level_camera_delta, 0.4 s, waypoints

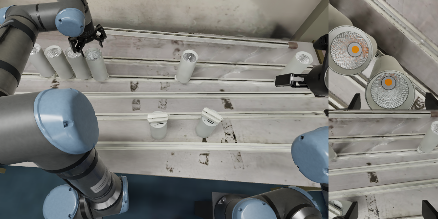R 387 479 310, 6 88 47, 100 -2 -9, 88. L -309 667 598, -8 100 1, 78 5 62, 87. Camera 892, 1 91 42, 100 -2 0

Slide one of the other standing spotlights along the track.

L495540499499500500501
